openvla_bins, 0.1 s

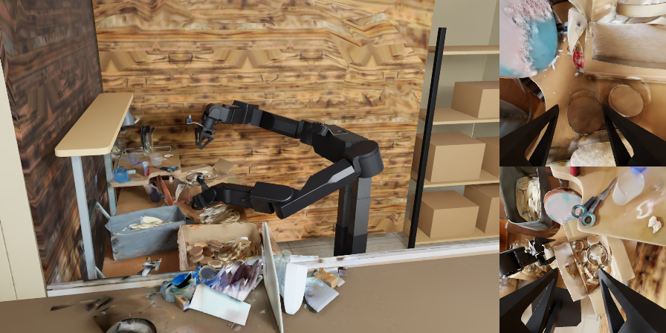R -230 -98 2007, -39 90 17, -35 -32 88, 61. L -226 170 1974, -57 40 72, 70 -24 68, 67. Base. Camera 864, 0 -94 -34

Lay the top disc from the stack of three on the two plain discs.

128 128 128 128 128 128 157 128 127 128 129 128 128 174 128 128 128
